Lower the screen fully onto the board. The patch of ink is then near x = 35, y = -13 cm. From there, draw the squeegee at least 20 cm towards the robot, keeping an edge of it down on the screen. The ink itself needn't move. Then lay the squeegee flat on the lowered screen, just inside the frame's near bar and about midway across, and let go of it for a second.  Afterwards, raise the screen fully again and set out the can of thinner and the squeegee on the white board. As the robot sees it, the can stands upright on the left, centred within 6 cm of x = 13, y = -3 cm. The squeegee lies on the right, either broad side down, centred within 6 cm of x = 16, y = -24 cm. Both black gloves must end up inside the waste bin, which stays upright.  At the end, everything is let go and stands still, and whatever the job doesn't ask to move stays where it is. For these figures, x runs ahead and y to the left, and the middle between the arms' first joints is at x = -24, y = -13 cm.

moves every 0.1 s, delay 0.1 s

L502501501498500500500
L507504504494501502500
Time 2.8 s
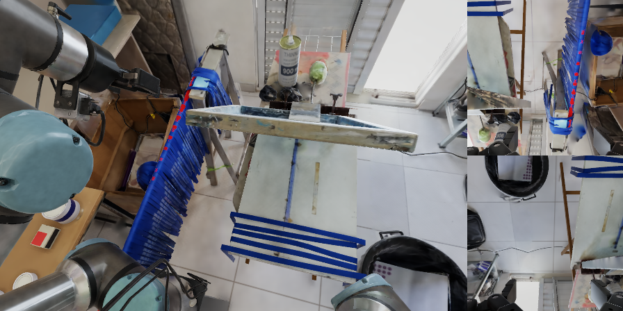C557 R607590304511588546403498526087 L441587349511587549403498524088

L514508508488501504500
L523513513480501506500
L532519518472502508500
L539525521464501510500
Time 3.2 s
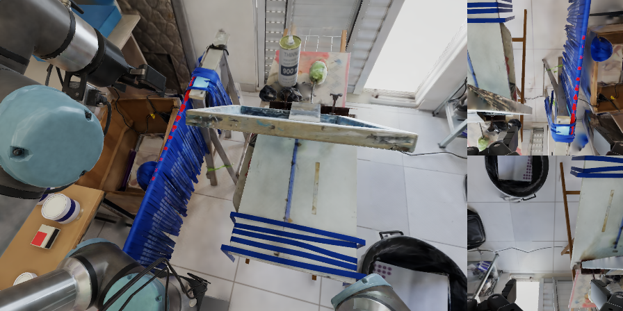C557 R607590304511588546403498526087 L445589351508592539403498525088

L545531524458501512500
L549536525453499513500
L551541525450498514500
L551544523449496514500
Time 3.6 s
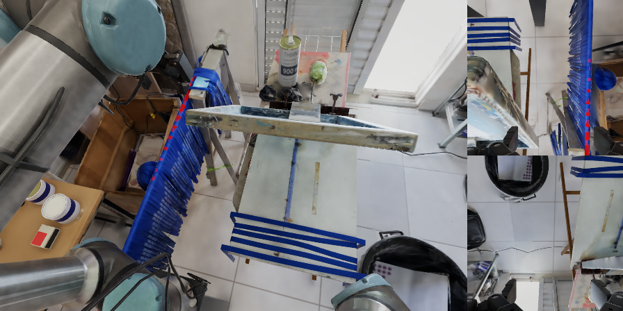C557 R607590304511588546403498526087 L456596357499600504404498527088

L549546522449495514500
L546545519451494514500
L542543517455493513500
L537539514461493512500
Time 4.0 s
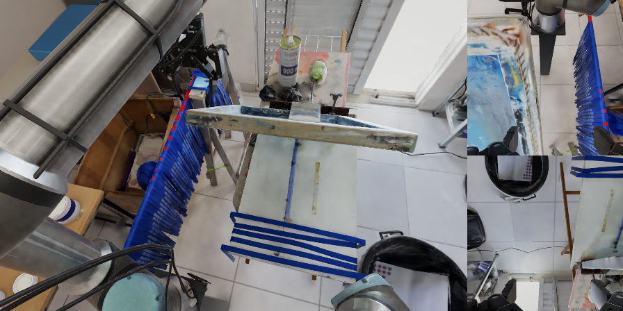C557 R607590304511588546403498526087 L468607362488592463403497524088

L530533512468494510500
L522525509476495508500
L514516506485497505500
L508510503491498503500
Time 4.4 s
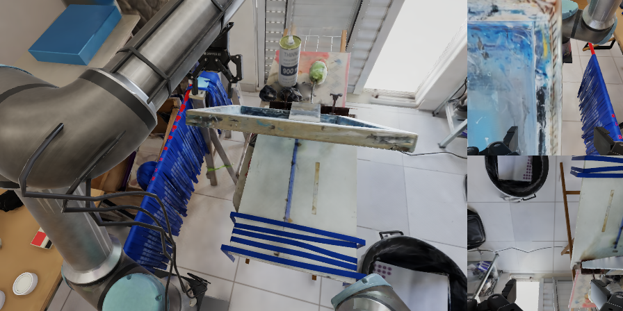C557 R607590304511588546403498526087 L475615365483578439402495520088

L504505502495499502500
L502503501
hold
hold
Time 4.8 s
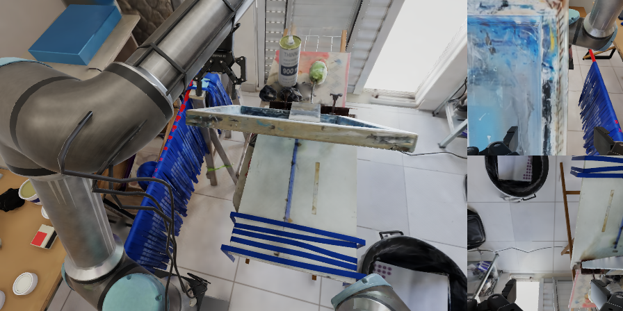C557 R607590304511588546403498526087 L475616365483576437402494520088

hold
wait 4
R500502503499503502500 L499502498
R500503505499505504500 L499504496
R499506509497509507500 L498507493501500500484
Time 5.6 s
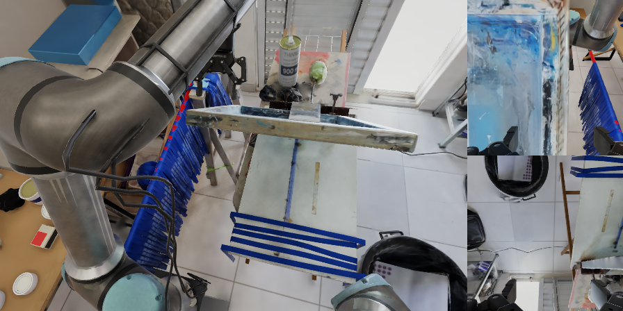C557 R607590304510588546404497527087 L475617365483575436402494520088

R499507513497513509500 L497509490501500499484
R499507516496515511500 L497511488501500499474
R499508517496517512500 L497512486500500499474
R499508518495518512500 L496513486500500500477
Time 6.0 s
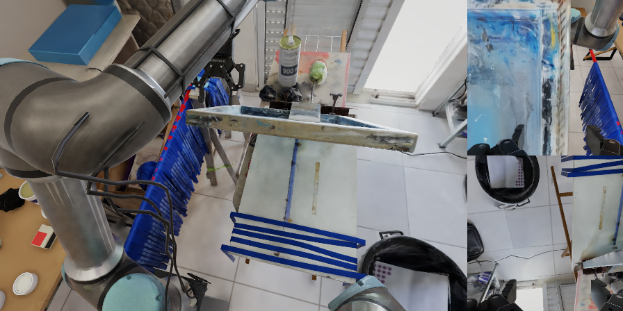C557 R606592307508590542408491537087 L475619363483576437402495520071

R499508518495518512500 L496513486500500500480
R499508519495518512500 L497510489500500500460
R499508519495518513500 L498507492500500500460
R499509519495518513500 L499504494500500500460
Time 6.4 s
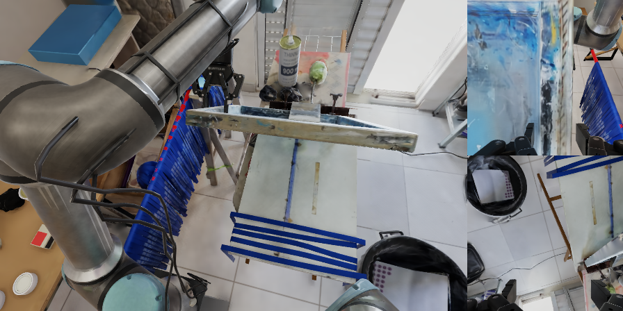C557 R606595312504593537416483551087 L474622360483575436402494519051

R499509519495518513500 L500501496501500500460
R499509519495518513500 L500501496501500500462
R499509519495518513500 L499502496502501500463
R499509519495518513500 L498505493503501499463
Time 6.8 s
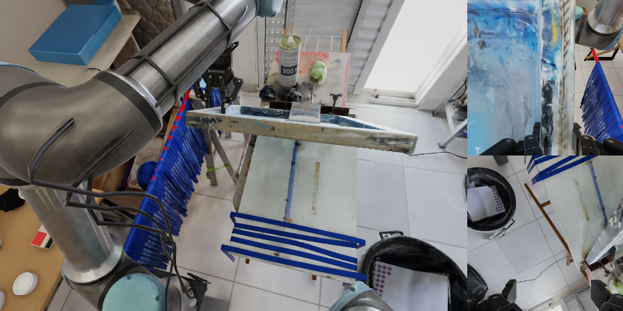C557 R606597316499594533427477564087 L474623359483576437402494519037

R499509518495518513500 L497509490505501499463
R499508518496518512500 L497512487506501498490
R499508518496517512500 L496515485506500498490
R499506515497514510500 L496513486506500498490
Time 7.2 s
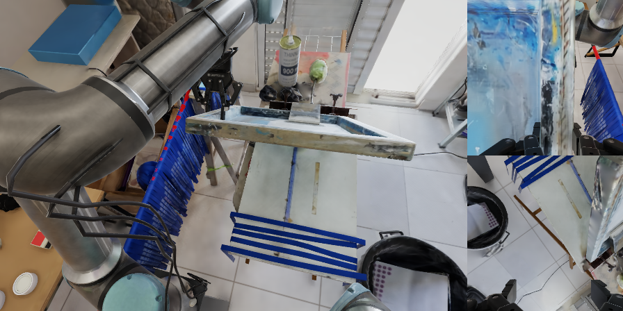C557 R605600320493595530440473575087 L473625357484578440402495519037

R499506514497513510500 L496514486506500498490
R499506514496513510500 L496515486506500498490
R499505512497512508500 L497513488505500499490
R499505513497512508500 L497514487506500499490
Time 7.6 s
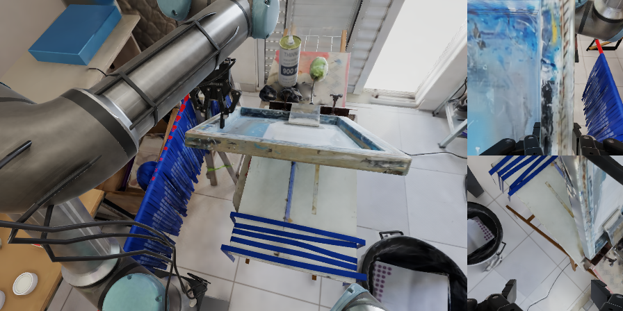C557 R605602323488595528451470582087 L472629354485581444402495519037

R499505514497513509500 L496515487506501499490
R499505513497511508500 L497513488506501499490
R499505514497512509500 L497514488506501499490
R499506514497513509500 L496515487506501498490
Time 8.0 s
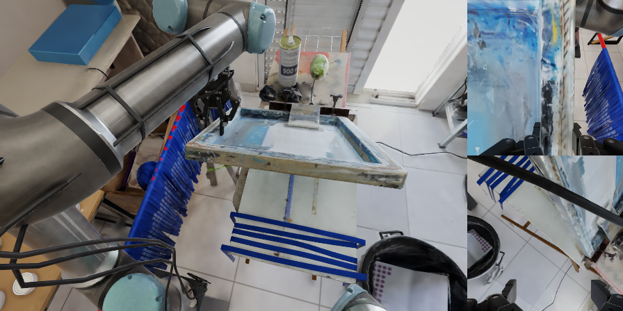C557 R605603326485595526462470587087 L472632351486584447402495519037

R500505512497511508500 L497513489505500499490
R500505513497512509500 L497515488506500498490
R499505514497513509500 L497516487506500498490
R499504513497511508500 L497514489505500499490
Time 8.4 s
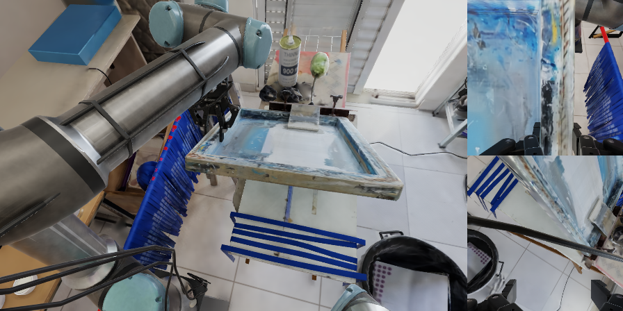C557 R604605329480595525473470591087 L471636348487586451402496519037

R499505514497512509500 L497515489506500499490
R499506514497513509500 L497516488506500499490
R499505513497512508500 L497514490505500499490
R499505513497512509500 L497516489506500498490
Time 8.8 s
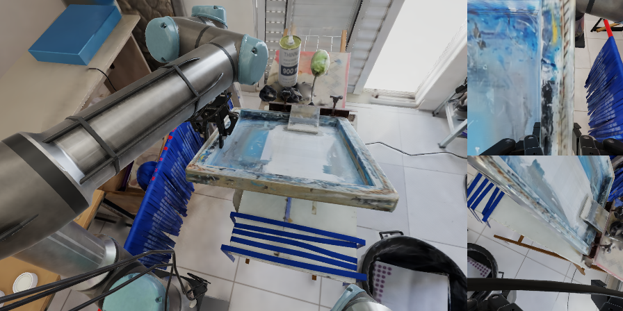C557 R604607332476594525485471594087 L470640346488589455402496518037

R499505514497513509500 L497517489506501498490
R500504513497511508500 L497515490506501498490
R500505514497512509500 L497516490506501498490
R499506514497513509500 L497517489506500498490
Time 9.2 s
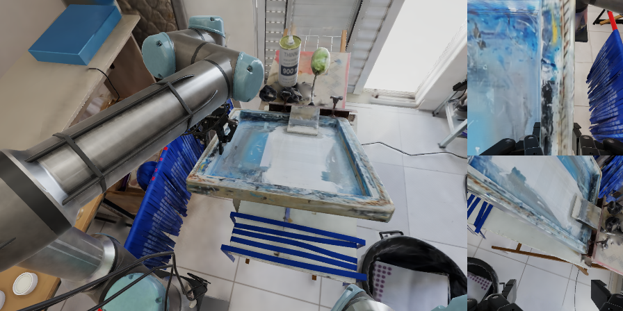C557 R604608335472593525496473596087 L470644344489591460402496518037

R499505513497511508500 L497515491505500499490
R499505513497512509500 L497516490506500499490
R499506514497513509500 L497517490506500499490
R500505513497512508500 L497515491505500499490
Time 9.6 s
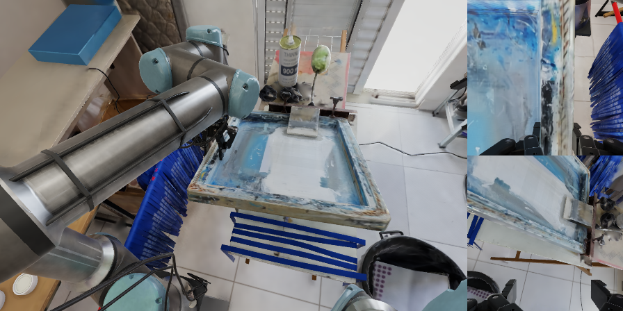C557 R603610338467591525508476597087 L469648341490593464402497518037

R500505514497512509500 L497517491506500499490
R500505515497513509500 L497518491506500499490
R500504513497511508500 L497516492505500499490
R500505514497512509500 L497517491506500499490
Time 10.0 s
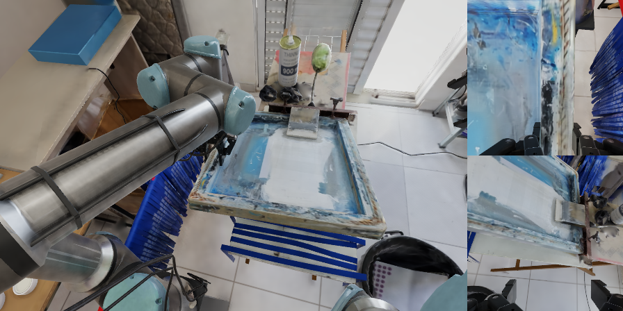C557 R603612342463589526521480596087 L468652339491595469402497518037

R500506514497513509500 L497518491506501498490
R500505513497512508500 L497516492505501499490
R500505514497513509500 L497517492506501498490
R500506514497513509500 L497519492506500498490
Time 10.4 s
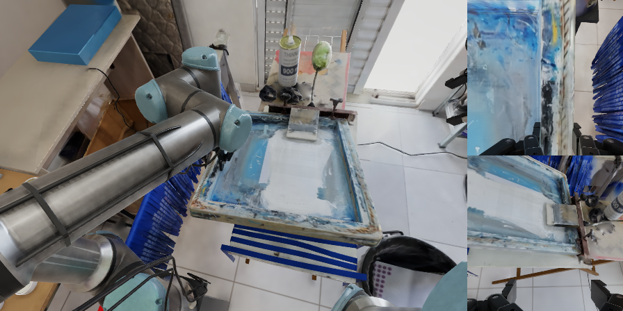C557 R602613344460587528530484594087 L468656338492596473402497518037

R501505513497511508500 L497517493505500499490
R501506513497512509500 L497518492506500499490
R500506514497513509500 L497519492506500499490
R500505513497511508500 L498516493505500499490
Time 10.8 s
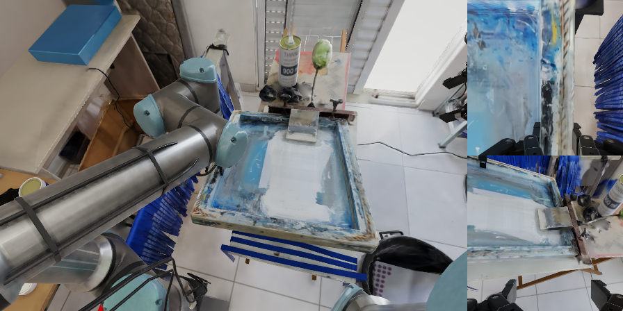C557 R602615347456585530540489591087 L468660336494597478402498518037

R500506514497512509500 L497518493505500499490
R500507514496513510500 L497519493506500499490
R500506512497512509500 L498517494505500499490
R500507513497513509500 L498519494506500499490
